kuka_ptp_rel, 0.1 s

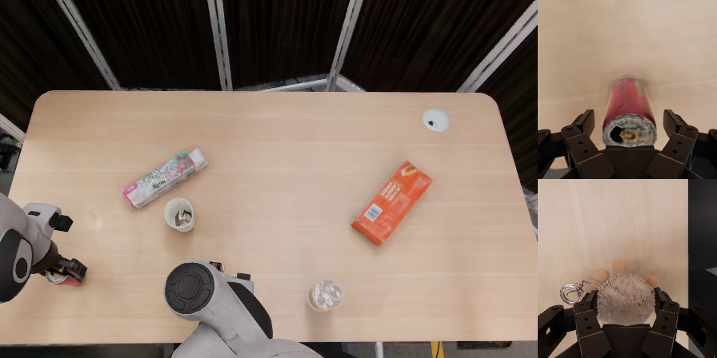R joints -5 -3 57 -163 11 162 97, 238 33 65, 1 3 -100, -98 19 0, 57. L joints 6 -1 14 -158 13 147 -23, 316 377 63, -21 5 -98, -24 -97 0, 76. Camera 191 -74 890, 37 -4 -93, -7 -100 2

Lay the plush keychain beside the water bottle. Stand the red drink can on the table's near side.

R: PTP_REL {A1 0.52, A2 -0.51, A3 -0.37, A4 0.10, A5 0.80, A6 -0.55, A7 -0.54}
R: GRIP(35.4)
L: PTP_REL {A1 -0.01, A2 0.03, A3 -0.01, A4 0.04, A5 0.05, A6 -0.04, A7 -0.06}
L: GRIP(48.0)
